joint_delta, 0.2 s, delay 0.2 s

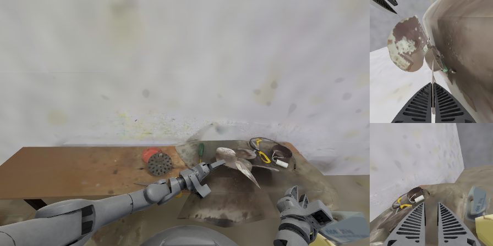R joints -98 3 -3 -127 26 13 -41, 359 -430 126, 69 -64 -33, -72 -58 -38, 30. L joints 20 24 76 -65 70 1 31, 544 -173 84, 52 -85 -7, 25 23 -94, 3. Base. Camera 43 25 690, 81 -1 -58, 0 -100 1

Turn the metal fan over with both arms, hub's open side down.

R500500500500500500500501 L497499501503497500503541 B500500500
